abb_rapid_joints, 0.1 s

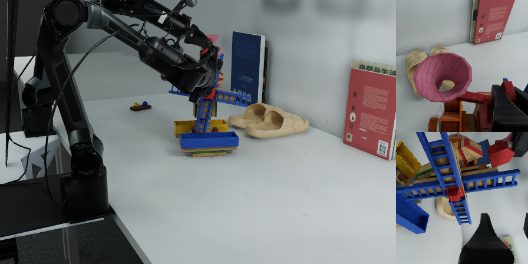R joints -18 79 -40 -84 -65 -13, 342 -199 248, 68 72 -15, 34 -13 93, 40. L joints -54 107 -107 45 48 -54, 406 -58 304, 83 -26 -50, -30 -95 0, 8. Camera -200 -1169 451, 44 84 -30, 89 -46 1
T_ROB_R: MoveAbsJ [-17.8,79.3,-40.1,-83.9,-65.3,-12.9], vmax, fine, tool0;
T_ROB_R: g_MoveTo 40.3;
T_ROB_L: MoveAbsJ [-53.5,107.5,-107.3,45.1,48.1,-54.1], vmax, fine, tool0;
T_ROB_L: g_MoveTo 8.0;

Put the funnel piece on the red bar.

T_ROB_R: g_MoveTo 39.6;
T_ROB_L: MoveAbsJ [-53.7,107.4,-106.8,45.6,47.9,-54.5], vmax, fine, tool0;
T_ROB_L: g_MoveTo 0.0;
